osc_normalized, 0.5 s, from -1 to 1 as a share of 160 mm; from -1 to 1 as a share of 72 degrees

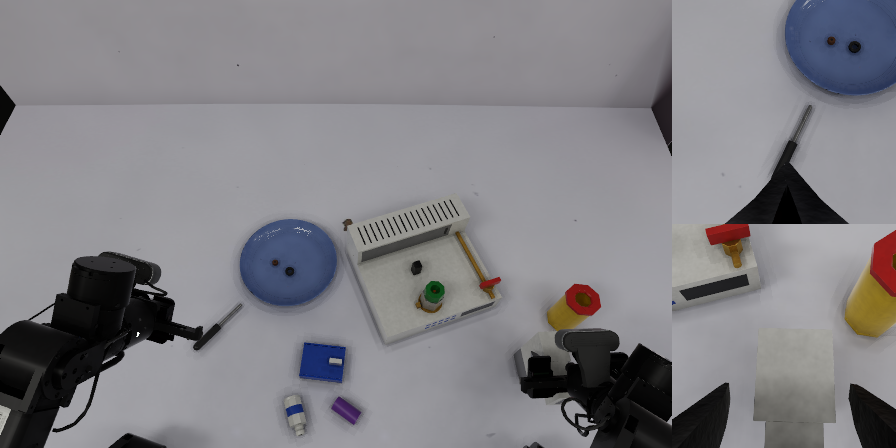R 174 -340 128, 65 5 -76, 7 -100 0, 65. L 209 248 221, 56 -14 -82, -25 -97 0, 2. Camera -45 -5 877, 52 2 -85, 2 -100 -1

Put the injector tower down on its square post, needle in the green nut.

[0.033, 0.007, -0.073, -0.002, 0.001, -0.002, 0.37, 0.000, 0.000, 0.000, 0.000, 0.000, 0.000, 0.97]
